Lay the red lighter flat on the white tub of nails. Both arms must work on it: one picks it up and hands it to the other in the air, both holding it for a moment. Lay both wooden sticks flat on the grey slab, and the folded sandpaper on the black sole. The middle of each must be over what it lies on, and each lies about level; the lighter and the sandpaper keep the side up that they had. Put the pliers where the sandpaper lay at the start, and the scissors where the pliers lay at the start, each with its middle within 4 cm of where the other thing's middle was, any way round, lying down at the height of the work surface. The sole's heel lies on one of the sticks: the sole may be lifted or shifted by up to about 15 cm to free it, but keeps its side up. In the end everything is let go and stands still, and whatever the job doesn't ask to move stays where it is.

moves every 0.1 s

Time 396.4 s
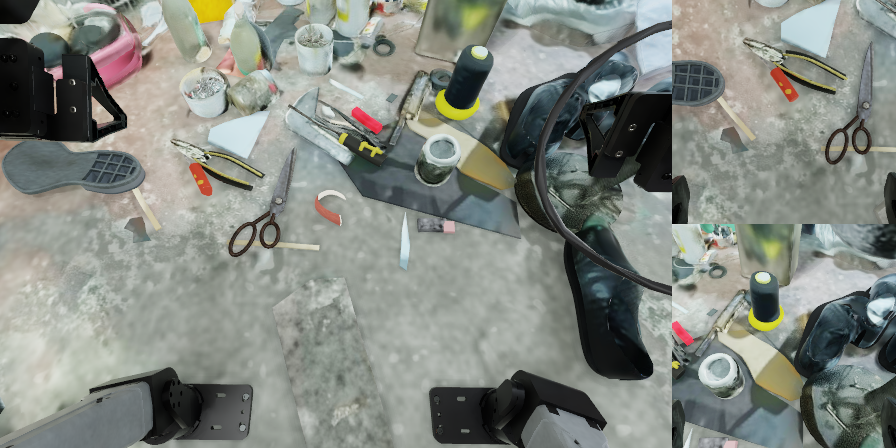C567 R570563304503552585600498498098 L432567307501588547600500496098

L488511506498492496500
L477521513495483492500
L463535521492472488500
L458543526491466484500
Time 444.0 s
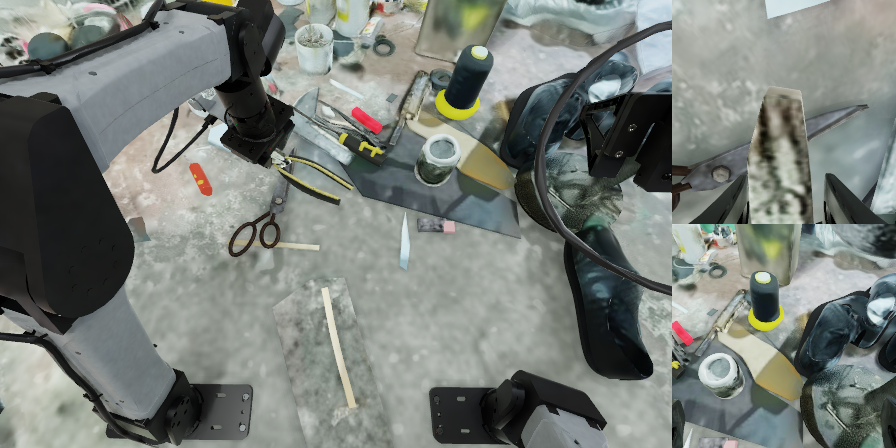C567 R570564304503552585600498498098 L469623333503599511555489583038

L559500475502495495490
L538512483498494497490
L519523488494494500490
L505529493492495502490
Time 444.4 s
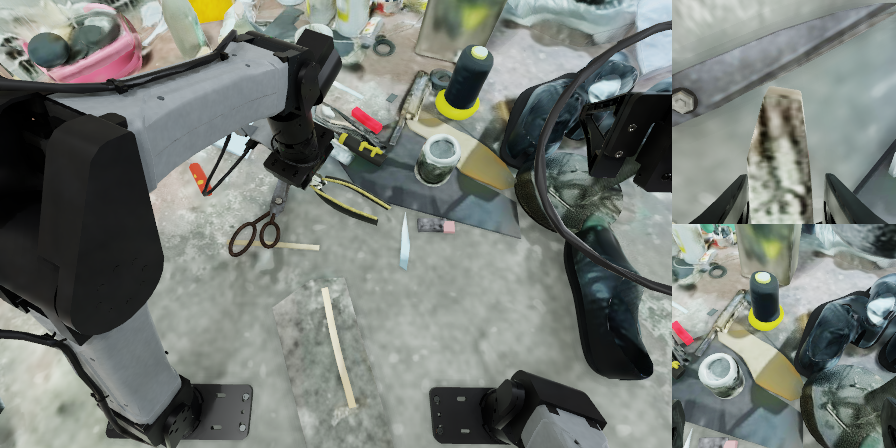C567 R570564304503552585600498498098 L485629326504600508553491584038

L499532494491497503490
L499522496493498502490
L500514498496499501490
L500514498496499501490
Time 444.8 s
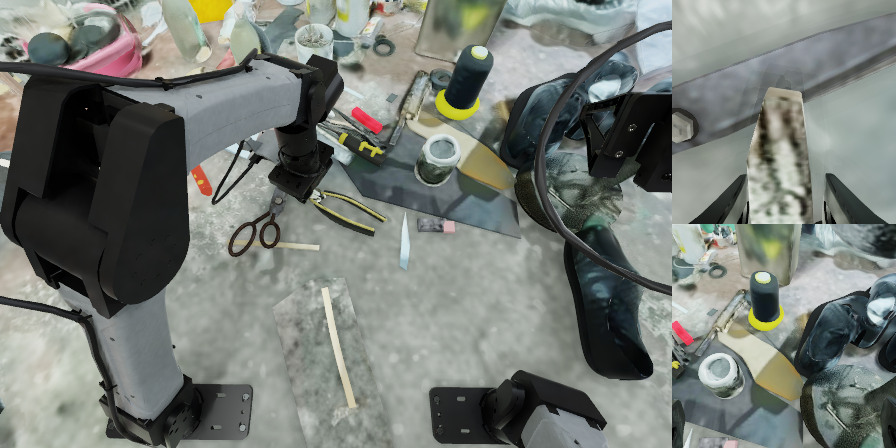C567 R570564304503552585600498498098 L484638324500600499551501586038

L499520496494499501490
L499519496494499501490
L499519496495499501490
L499519496495500501519
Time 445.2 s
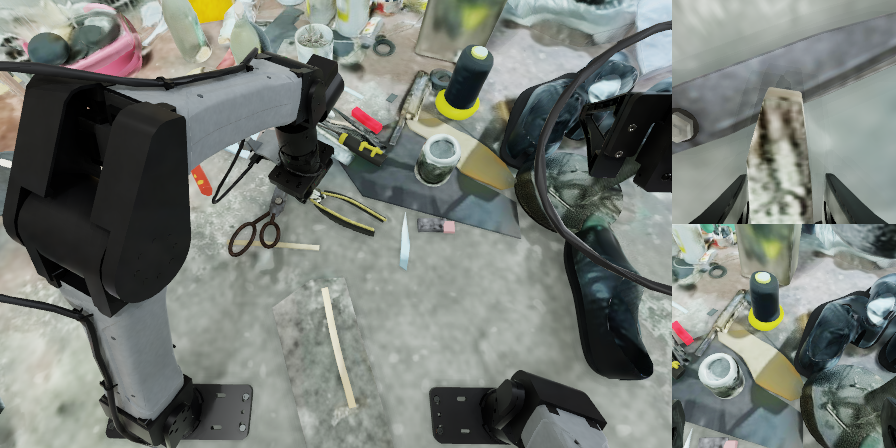C567 R570564304503552585600498498098 L484638324500600499551501586038

L499519496495500501519
L499519496495499501516
L500513496496500501500
L500513496496500501500
L499513496496500501500
L499513496496499501500
L499513497496499501500
L499513497496500501500
L499513497496500501500
L499513497496500501500
L499513497496500501500
L499513497496500501500
L499513497496500501500
L499502499499500500500
L500491502502500499500
L501476505506500497500
L503460508510500495500
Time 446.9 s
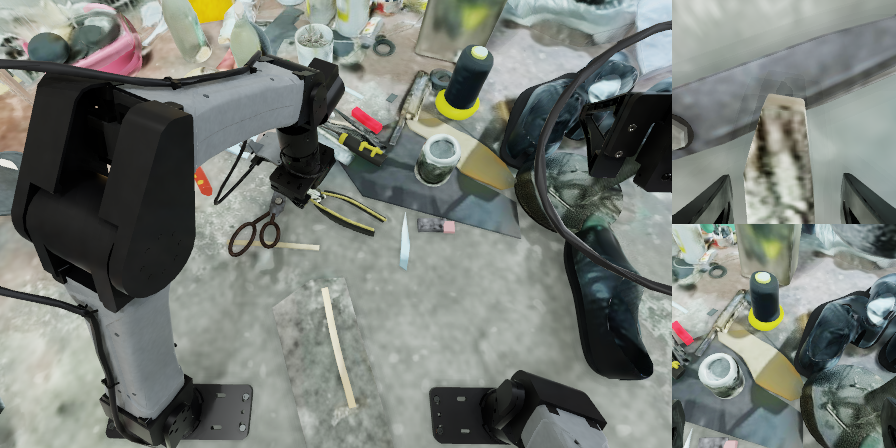C567 R570564304503552585600498498098 L484639324500600498551502586055

L501446509514508494500
L499436509517516494500
L493448504514529497500
L487464499511539502500
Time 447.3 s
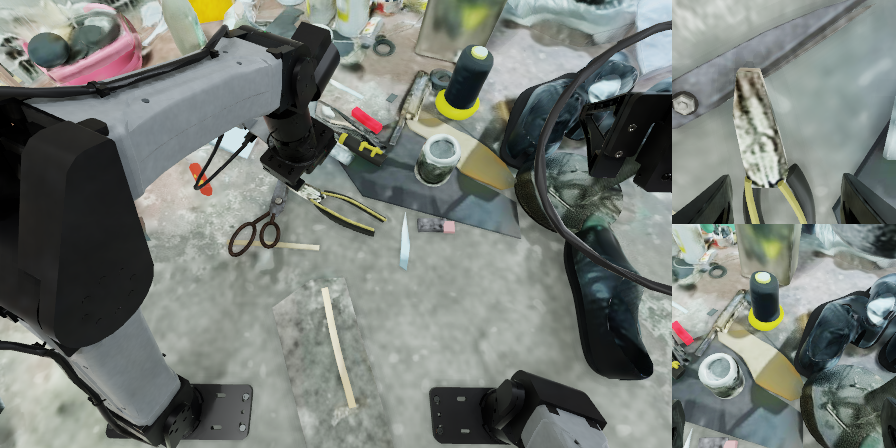C567 R570564304503552585600498498098 L484625326505599511563488577055

L482479496508545505494
L482483496507548507494
L483482498508550506500
L484482498509551506500
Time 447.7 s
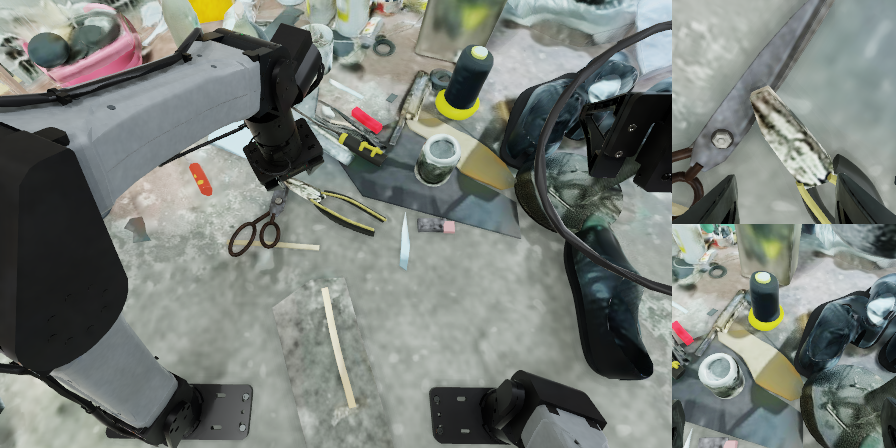C567 R570564304503552585600498498098 L479625324505599511591491542050

L483483498509551506500
L483485498509551507500
L484486498509549507500
L485487498509548507500
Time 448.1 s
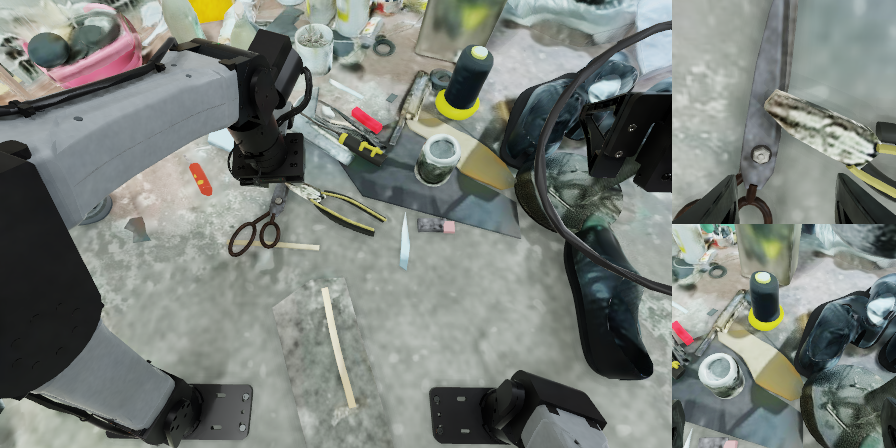C567 R570564304503552585600498498098 L474625322504599512600496496050

L489485500507535504500
L493484501506522502500
L497484502506512500500
L498484502505506499500
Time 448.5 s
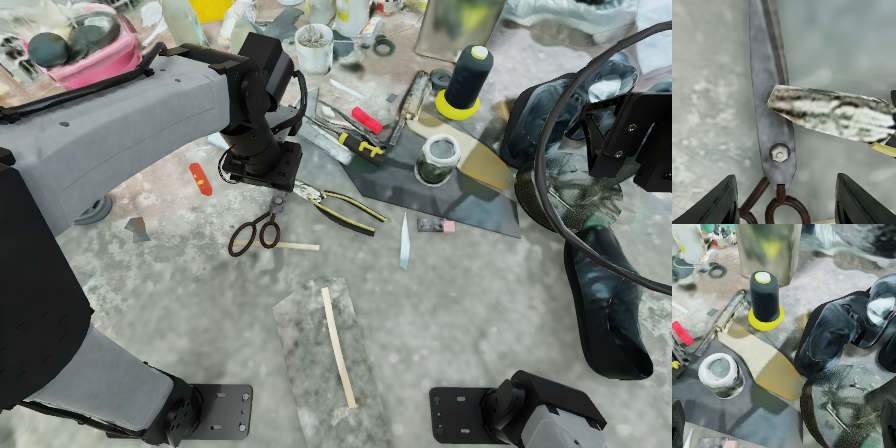C567 R570564304503552585600498498098 L472625322504599513596499474050

L499484503505504499500
L499484503505503499500
L499484503505502499500
L499484503505501498500
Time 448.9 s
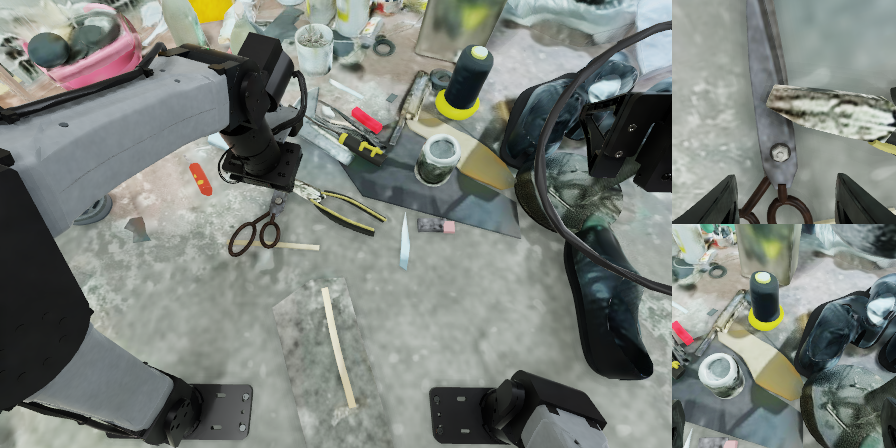C567 R570564304503552585600498498098 L472625322504599513596499472050

L499484503505501498500
L499484503505501498500
L499484503505501498500
L499484503505501498500
L499484503505501498500
L499487503504501499500
L499493502
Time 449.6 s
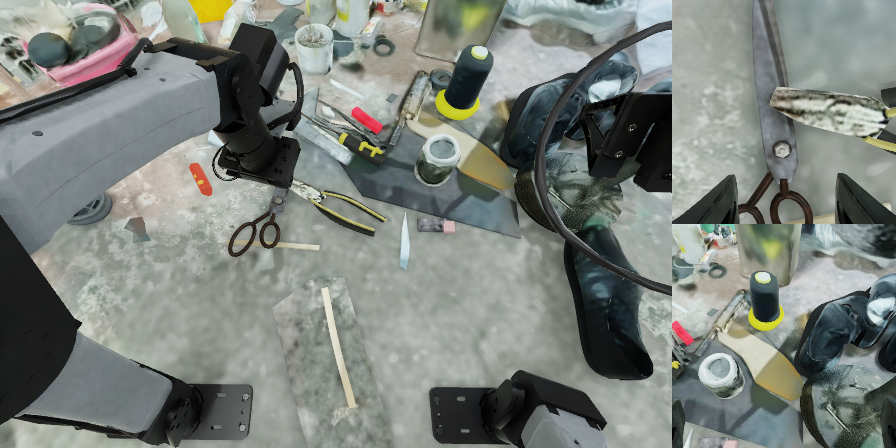C567 R570564304503552585600498498098 L472622322506598517596499472050

L499498501
hold
hold
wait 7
L499513500496501501494
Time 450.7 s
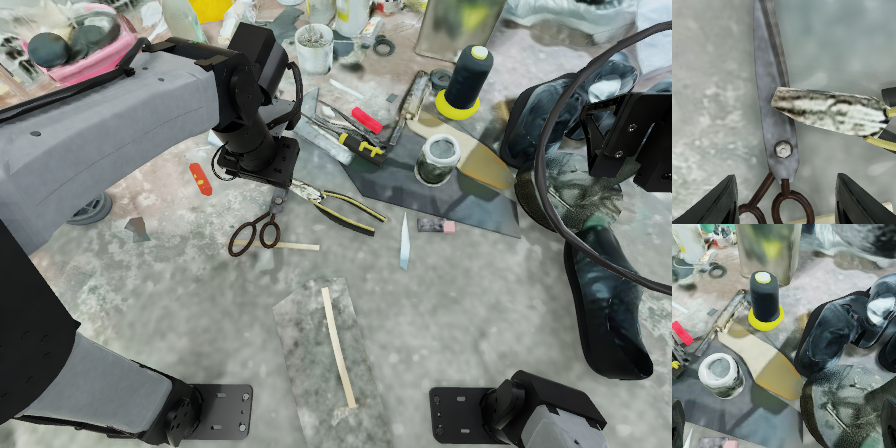C567 R570564304503552585600498498098 L472622323506598517596499471048

L498528499491501503494
L498539497488501504495
L498547496486501505500
L498537496488501504500
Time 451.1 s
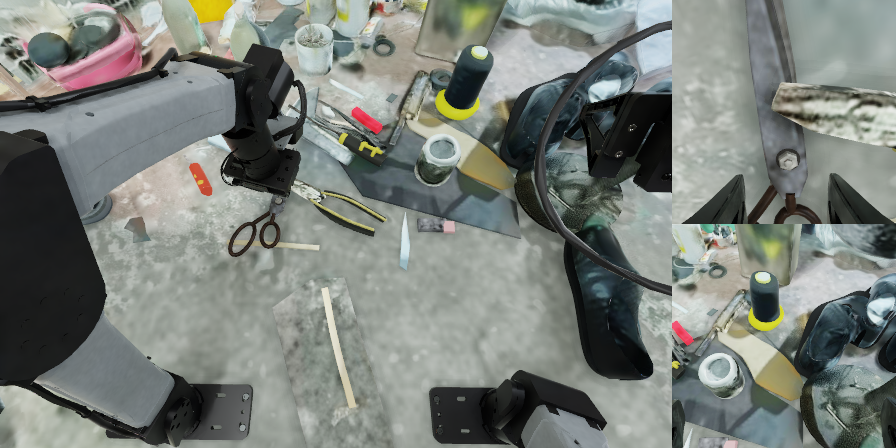C567 R570564304503552585600498498098 L470631321502600507596500470042

L499528497491500503500
L499523498493500503500
L500521498493500502500
L499523497493500502500
